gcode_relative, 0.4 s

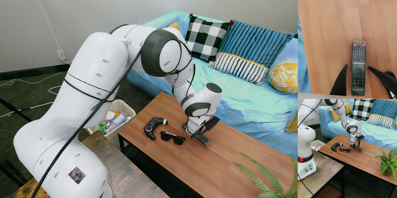R 579 -125 15, 0 0 -100, -99 12 0, 69. Camera 11 -260 808, 53 47 -71, 66 -75 1

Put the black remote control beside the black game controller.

G91 G1 X-0.1 Y0.7 Z0.1 A-0.1 B-0.2 C0.1 S62.1
